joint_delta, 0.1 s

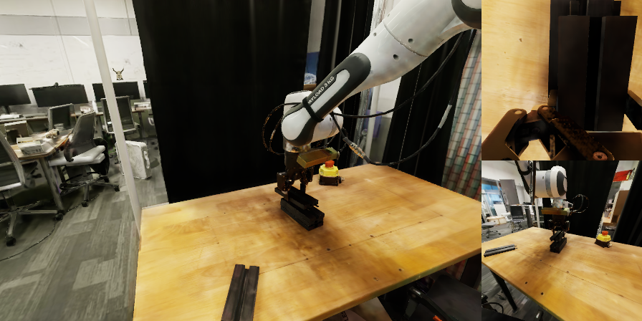R joints -20 23 15 -115 -9 136 4, 596 -61 78, -2 0 -100, 7 100 0, 64. Camera 94 485 488, 78 -51 -35, -56 -83 -4

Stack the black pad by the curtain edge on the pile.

R494479493454504537520460
